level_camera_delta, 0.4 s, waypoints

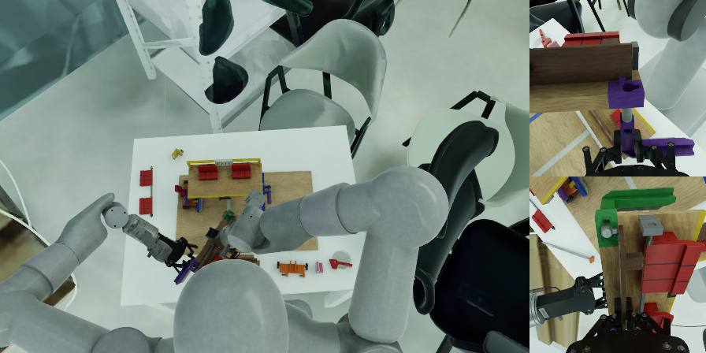R -136 1047 258, -37 92 11, 80 38 -47, 4. L -221 1145 229, 71 60 -36, -55 16 -82, 15. Camera 1278, 0 92 40, 100 1 0

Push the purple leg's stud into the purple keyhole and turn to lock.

R500500500500500500496 L500494498500500500485
